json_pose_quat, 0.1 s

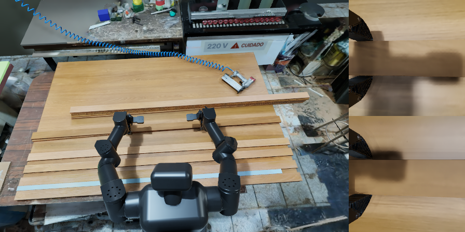R 609 -248 16, 15 0 -99, 99 2 15, 60. L 602 301 21, 13 0 -99, -99 -2 -13, 60. Camera -108 -2 1424, 50 -3 -87, -6 -100 0
{"right": {"position": [0.609, -0.248, 0.016], "rotation": [0.053, 0.699, 0.711, 0.055], "gripper": 0.060}, "left": {"position": [0.602, 0.301, 0.021], "rotation": [0.045, -0.712, 0.699, -0.045], "gripper": 0.060}}

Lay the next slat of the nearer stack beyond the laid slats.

{"right": {"position": [0.601, -0.248, 0.014], "rotation": [0.048, 0.702, 0.709, 0.050], "gripper": 0.078}, "left": {"position": [0.610, 0.300, 0.024], "rotation": [0.056, -0.707, 0.703, -0.057], "gripper": 0.078}}
